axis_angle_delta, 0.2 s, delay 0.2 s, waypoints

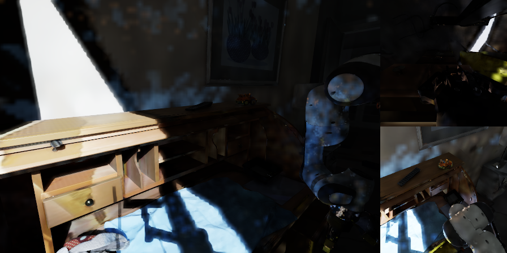R 287 -148 86, 15 0 -99, -3 100 -1, 33. Camera 170 671 722, 75 -63 -22, -65 -76 -1

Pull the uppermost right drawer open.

position: -7.8 0.1 0.0; rotation: 0.04 0.97 -0.22 6.7; gripper: 2.3
